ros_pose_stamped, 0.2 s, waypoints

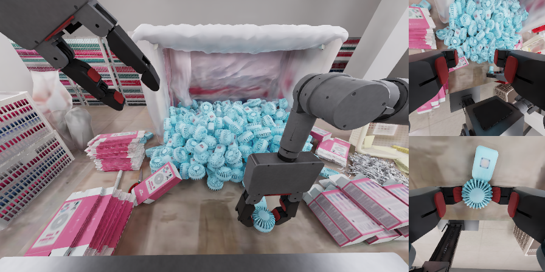R 357 -207 27, -8 0 -100, 4 -100 0, 48. L 519 187 427, 30 -42 -85, -5 -90 43, 106. Base. Head 0 35. Camera 129 -2 555, 82 -1 -58, -1 -100 0
right_pose: {position: {x: 0.3566, y: -0.2074, z: 0.0275}, orientation: {x: 0.999, y: 0.022, z: -0.038, w: 0.000}}
right_gripper: {position: 0.0476}
left_pose: {position: {x: 0.5189, y: 0.1870, z: 0.4272}, orientation: {x: 0.962, y: 0.009, z: 0.156, w: 0.222}}
left_gripper: {position: 0.1060}
base: {forward: 0.0000, left: 0.0000, turn_left: 0.000}
head: {pan: 0.000, tilt: 0.610}

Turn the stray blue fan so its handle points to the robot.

right_pose: {position: {x: 0.3584, y: -0.2044, z: 0.0451}, orientation: {x: 0.999, y: 0.021, z: -0.037, w: -0.001}}
right_gripper: {position: 0.0371}
left_pose: {position: {x: 0.5189, y: 0.1870, z: 0.4272}, orientation: {x: 0.962, y: 0.010, z: 0.156, w: 0.222}}
base: {forward: -0.0001, left: -0.0002, turn_left: 0.000}
head: {pan: 0.000, tilt: 0.609}
